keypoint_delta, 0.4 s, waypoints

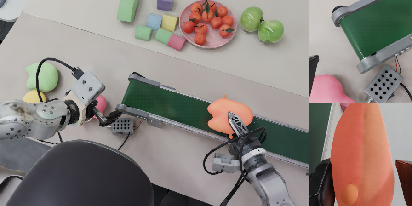R 185 595 177, -33 28 90, -8 -96 27, 45. L -111 563 221, 54 68 51, 68 1 -73, 85. Camera 733, 0 94 35, 100 0 0

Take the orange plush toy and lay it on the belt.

R539503476538479515546523505 L485511484497486545474481520
